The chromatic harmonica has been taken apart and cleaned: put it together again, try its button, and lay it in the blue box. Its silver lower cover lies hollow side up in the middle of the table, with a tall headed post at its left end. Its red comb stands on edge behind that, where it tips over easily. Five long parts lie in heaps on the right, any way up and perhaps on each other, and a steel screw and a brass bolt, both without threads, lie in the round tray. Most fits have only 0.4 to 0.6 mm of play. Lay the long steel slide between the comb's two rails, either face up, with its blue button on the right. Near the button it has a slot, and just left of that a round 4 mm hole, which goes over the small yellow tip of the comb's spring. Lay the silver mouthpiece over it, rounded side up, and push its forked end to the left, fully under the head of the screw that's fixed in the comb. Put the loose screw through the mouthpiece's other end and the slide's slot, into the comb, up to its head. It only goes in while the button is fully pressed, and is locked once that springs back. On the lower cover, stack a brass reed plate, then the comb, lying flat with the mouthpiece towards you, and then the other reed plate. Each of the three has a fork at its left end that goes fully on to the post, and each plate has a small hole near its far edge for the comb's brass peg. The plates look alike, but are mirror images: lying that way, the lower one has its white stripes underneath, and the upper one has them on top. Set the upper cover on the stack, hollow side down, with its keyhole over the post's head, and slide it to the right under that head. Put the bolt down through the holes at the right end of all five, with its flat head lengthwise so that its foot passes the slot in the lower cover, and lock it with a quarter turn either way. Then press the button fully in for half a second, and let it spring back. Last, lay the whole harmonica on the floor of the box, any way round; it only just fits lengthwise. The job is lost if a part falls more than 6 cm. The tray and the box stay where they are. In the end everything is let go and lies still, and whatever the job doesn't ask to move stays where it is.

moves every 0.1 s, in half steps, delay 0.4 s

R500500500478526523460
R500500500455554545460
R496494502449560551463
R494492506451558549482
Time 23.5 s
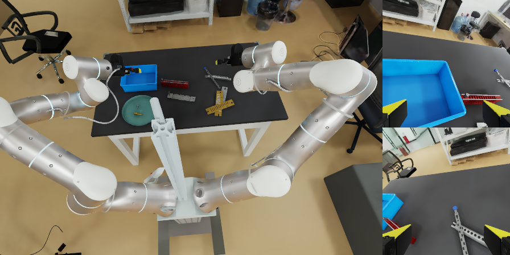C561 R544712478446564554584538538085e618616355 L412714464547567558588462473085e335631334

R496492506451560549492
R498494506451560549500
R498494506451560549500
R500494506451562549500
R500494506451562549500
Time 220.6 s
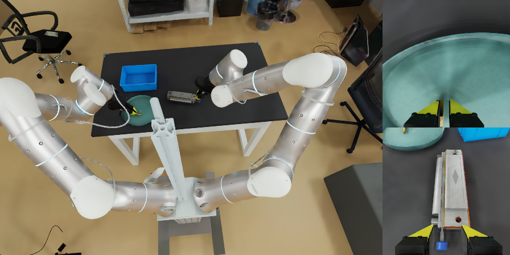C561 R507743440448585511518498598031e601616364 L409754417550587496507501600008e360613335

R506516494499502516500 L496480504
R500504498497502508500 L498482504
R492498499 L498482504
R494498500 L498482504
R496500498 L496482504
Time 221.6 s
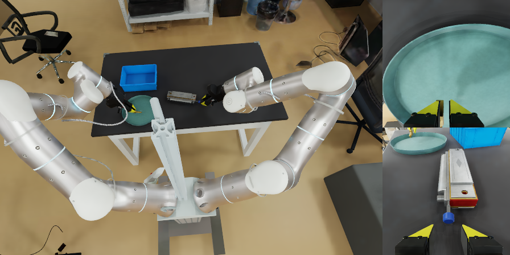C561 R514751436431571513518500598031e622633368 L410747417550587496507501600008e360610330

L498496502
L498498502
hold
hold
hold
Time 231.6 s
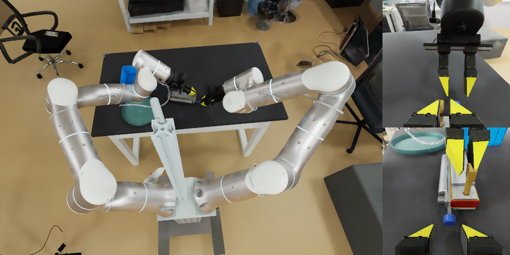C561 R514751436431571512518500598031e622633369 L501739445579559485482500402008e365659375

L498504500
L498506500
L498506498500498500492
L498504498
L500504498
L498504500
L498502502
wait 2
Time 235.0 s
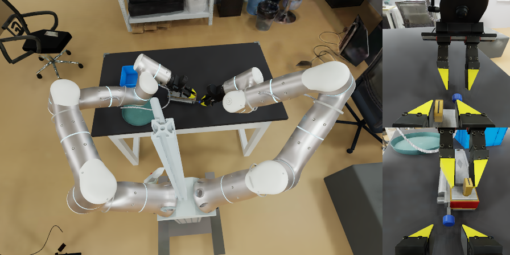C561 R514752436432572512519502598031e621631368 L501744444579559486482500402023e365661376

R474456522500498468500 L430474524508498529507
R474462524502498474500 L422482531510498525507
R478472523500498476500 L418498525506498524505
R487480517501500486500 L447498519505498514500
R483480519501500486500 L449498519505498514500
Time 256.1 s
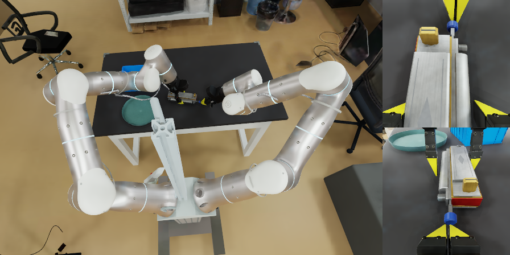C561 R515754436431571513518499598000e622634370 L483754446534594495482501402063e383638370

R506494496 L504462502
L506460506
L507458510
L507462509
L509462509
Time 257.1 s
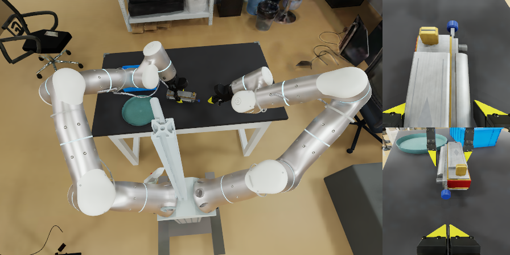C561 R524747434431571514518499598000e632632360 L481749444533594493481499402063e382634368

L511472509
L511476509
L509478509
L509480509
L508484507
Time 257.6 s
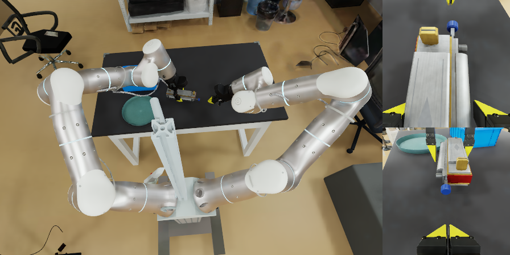C561 R524747434431571514518499598000e632632360 L481746444533594493481499402063e382633367

L504492504
L502496502
hold
hold
hold
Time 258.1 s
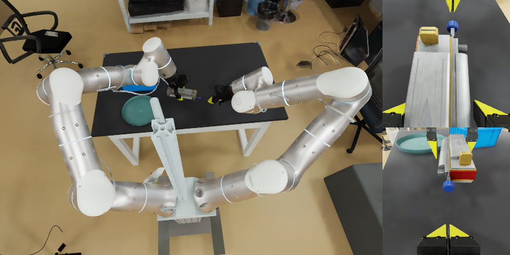C561 R524747434431571514518499598000e632632360 L483744445534594494482501402063e382632366

L473468514500504500490
L446438529498508500490
L431434548
L428448555504500498490
L427470543
L452488525
L450488527500500500490
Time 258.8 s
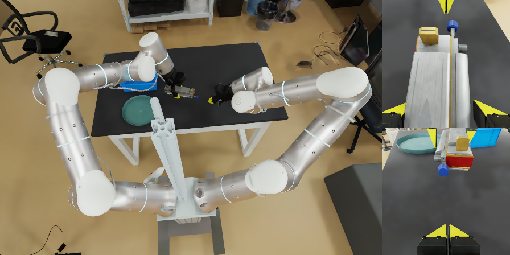C561 R524747434431571514518499598000e632632360 L477737447533594491477499403063e380631364

L440490528
L427486539500502500490
L446490533
L446492531
L440496528498502502490
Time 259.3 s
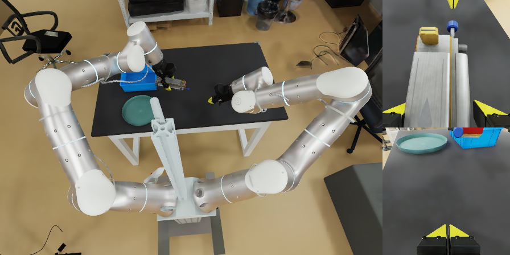C561 R524747434431571514518499598000e632632360 L465730454534594491474500403063e375629362

L425492537
L446494533
L446498531500498500490
L440502528500504500490
L427500537
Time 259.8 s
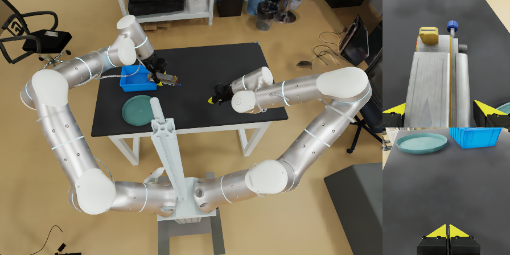C561 R524747434431571514518499598000e632632360 L452727461533594490471500404063e371630361

L423500541498500500490
L423502541
L421506543500500500490
L448508527
L448512527
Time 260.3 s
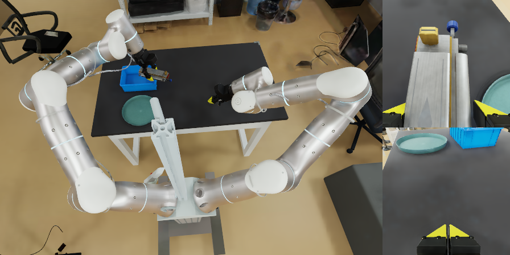C561 R524747434431571514518499598000e632632360 L439725468533594489469500405063e369633362

L444514526498504500490
L436516534
L448514529
L461522519500500502490
L469528512498504500490
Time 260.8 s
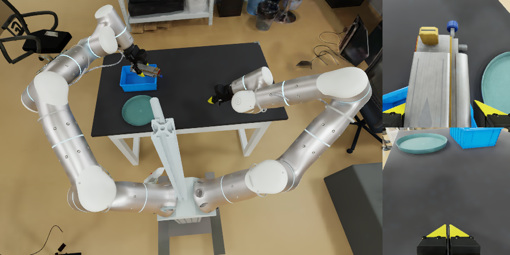C561 R524747434431571514518499598000e632632360 L425725476533594489467500406063e367637364

L471530510
L473526510
L480522507498502502490
L484520505
L486518505
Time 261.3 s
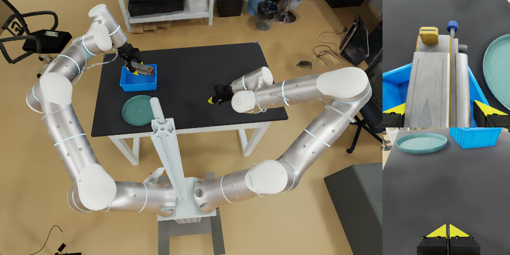C561 R524747434431571514518499598000e632632360 L416727481533594488465501406063e367642367

L486516503
L486516501498502500490
L486516501
L486516501
L492512499
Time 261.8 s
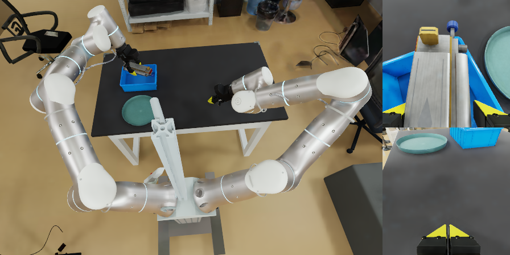C561 R524747434431571514518499598000e632632360 L412730483533594487464500407063e367645369

L494510498
L496508498
L496508498
L498506498
hold
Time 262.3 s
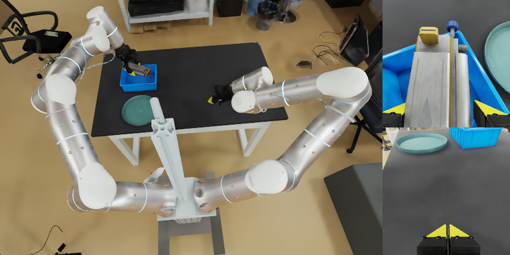C561 R524747434431571514518499598000e632632360 L410732484533593487463500407063e367646370

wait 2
L498512498
L498520498
L498538496
L500550496
L500560494
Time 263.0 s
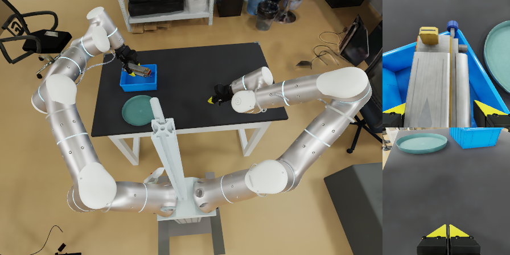C561 R524747434431571514518499598000e632632360 L410733484533593487463500407063e367647370

L502558494
L502542494
L502534494
L500528498
L500528496
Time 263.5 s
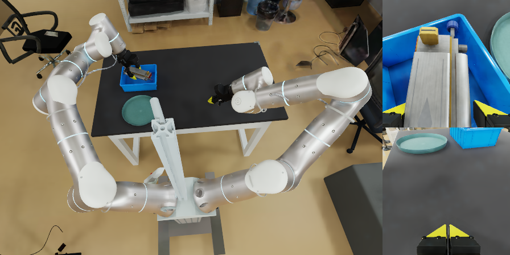C561 R524747434431571514518499598000e632632360 L409742484533594487463500407063e366649371

L500522498
L502518496
L502516498
L500514498
L500512498
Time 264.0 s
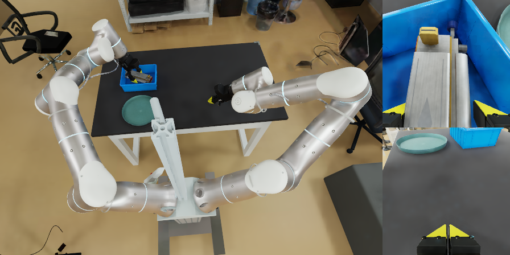C561 R524747434431571514518499598000e632632360 L409749484533593487463500407063e365652372

L500512498
L500512498
L502510498
L502508498
L502506498
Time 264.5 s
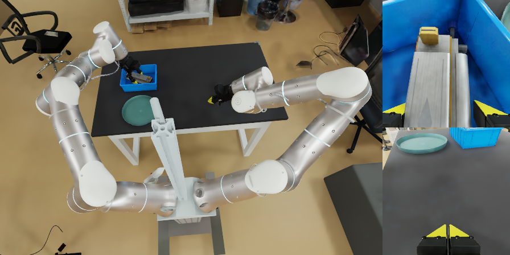C561 R524747434431571514518499598000e632632360 L409751484533593487463500407063e365654373

L500506498
L500506498
L500506498
L500504498
L500504498
L500504498
L500504498
L500504498
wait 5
L500504498500502500518
L500504498500502500518
L500502498500500500515
hold
hold
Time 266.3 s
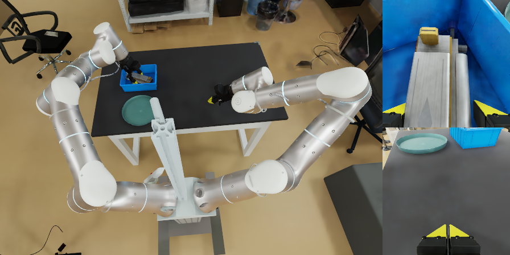C561 R524747434431571514518499598000e632632360 L409752484533593487463500407064e365654373

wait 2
L500484500
L502472500
L502442504
L504418504
L501390510
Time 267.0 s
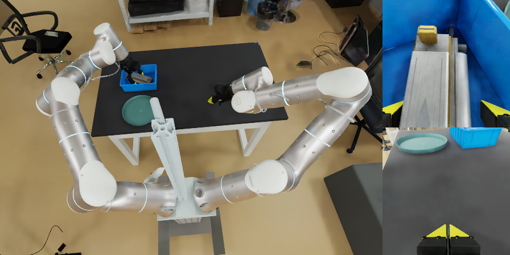C561 R524747434431571514518499598000e632632360 L409753483533593487462500407079e365654373

L499376510
L499378512
L499388512
L501432510
L501470510
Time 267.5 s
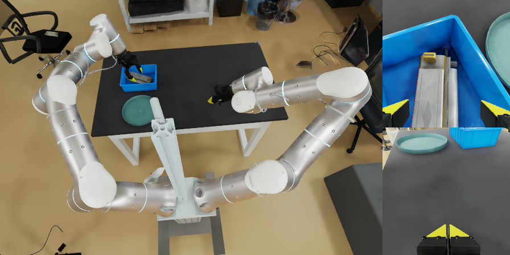C561 R524747434431571514518499598000e632632360 L410738482533593485462498407079e366648371

L502496502
hold
hold
hold
hold
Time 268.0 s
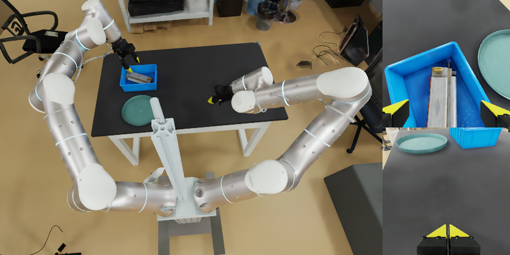C561 R524747434431571514518499598000e632632360 L409721484533593487462500407079e368643368

hold
hold
hold
hold
hold
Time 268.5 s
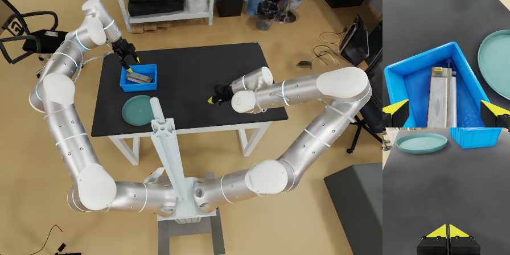C561 R524747434431571514518499598000e632632360 L410721484533593487462500407079e368643368

hold
hold
hold
hold
hold
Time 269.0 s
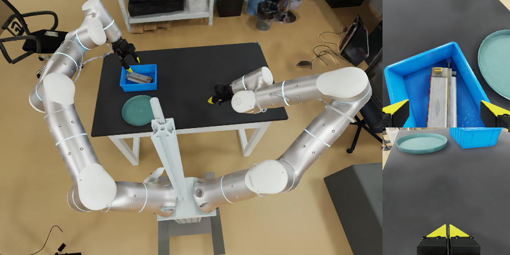C561 R524747434431571514518499598000e632632360 L410721484533593487462500407079e368643368

done
